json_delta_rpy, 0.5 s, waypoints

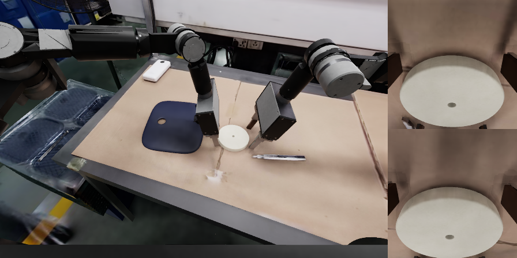R 502 -183 25, 2 25 -97, -100 9 0, 74. L 512 -71 25, -3 -26 -97, 100 -9 0, 74. Base. Head 0 50. Camera 134 1 499, 64 0 -77, 0 -100 -1

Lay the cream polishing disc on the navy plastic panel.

{"right": {"position": {"x": 0.3, "y": 0.0, "z": -6.0}}, "left": {"position": {"x": -0.2, "y": 0.6, "z": -7.5}}, "head": {"pan": 0.0, "tilt": -0.1}}
